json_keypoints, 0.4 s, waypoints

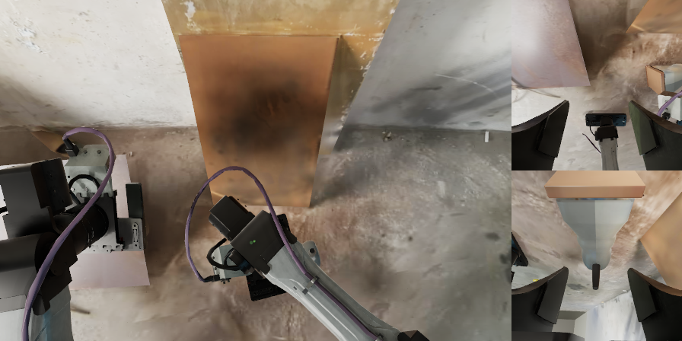R 245 -23 155, 2 -7 -100, 97 26 0, 86. L 269 270 314, 49 -1 -87, 0 -100 2, 87. Camera 152 4 921, 34 5 -94, 2 -100 -5
{"right": {"points": [242.9, -14.1, 274.8, 193.2, -36.6, 155.4, 296.1, -9.3, 154.9]}, "left": {"points": [210.9, 270.9, 418.5, 269.4, 216.0, 314.4, 268.9, 323.0, 312.8]}}

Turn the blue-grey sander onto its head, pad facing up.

{"right": {"points": [240.2, -19.4, 196.0, 194.6, -40.5, 76.6, 288.6, -15.5, 75.9]}, "left": {"points": [210.8, 270.9, 418.6, 269.3, 216.0, 314.5, 268.9, 323.0, 312.8]}}
